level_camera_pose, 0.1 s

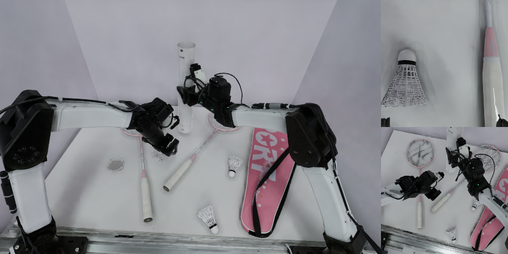R -9 395 697, -62 2 79, -79 0 -62, 64. L -83 560 521, 27 89 36, 80 0 -60, 87. Camera 670, 2 66 75, 100 -2 0
R498599424438502579421500438064 L479640380527589536580500440087

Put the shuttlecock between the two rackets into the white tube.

R498599424438502579421500438054 L470641388510598515584500446092
